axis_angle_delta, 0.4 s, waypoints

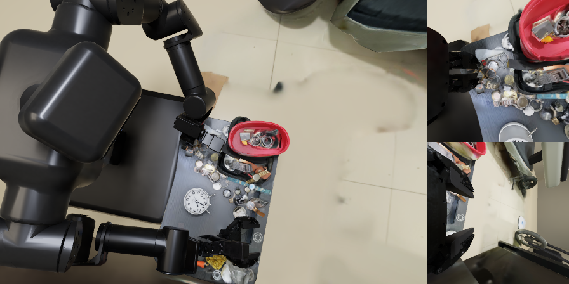R 484 -225 179, 80 13 -58, 16 -99 -1, 82. L 177 95 27, 0 0 -100, -29 -96 0, 12. Camera 295 -72 1277, -3 13 -99, 98 19 -1

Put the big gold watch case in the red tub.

left position: 0.2 0.0 -0.6; rotation: 0.41 -0.90 0.14 0.3; gripper: 1.2
